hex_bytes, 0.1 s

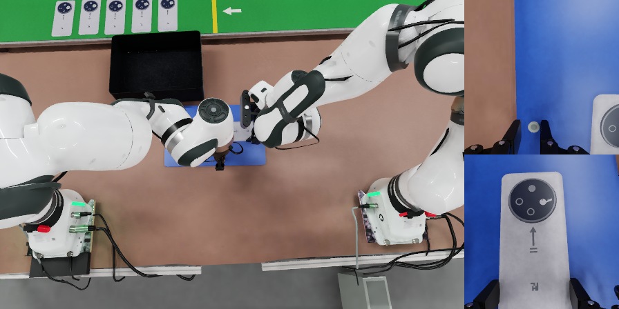R 61 1020 419, -35 94 0, -2 -1 100, 73. L -37 999 310, 1 100 -1, -3 1 100, 23. Camera 1029, 0 95 31, 100 0 0

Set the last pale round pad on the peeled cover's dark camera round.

800800800800800800541800800800800800800BF3
